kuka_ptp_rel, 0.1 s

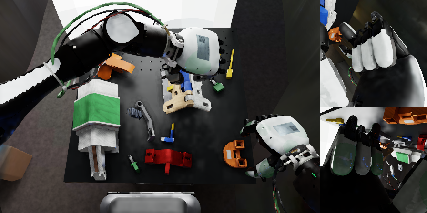R joints -72 -38 31 32 56 -67, 301 -204 40, -2 70 -72, -100 -3 0, 79, tips 37 123 70, 41 20 82, 23 76 1, 39 72 -12, 53 71 -25. L joints 3 -86 84 125 -42 -39, 454 -49 143, -36 -4 -93, 11 -99 0, 21, tips 34 -96 75, 36 -53 81, 15 -76 10, 30 -76 -4, 44 -76 -15. Camera 144 0 700, 39 3 -92, 2 -100 -3

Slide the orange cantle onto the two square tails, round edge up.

R: PTP_REL {A1 -0.67, A2 -1.86, A3 1.46, A4 -1.11, A5 0.82, A6 0.39}
R: GRIP(85.1)
L: GRIP(27.1)
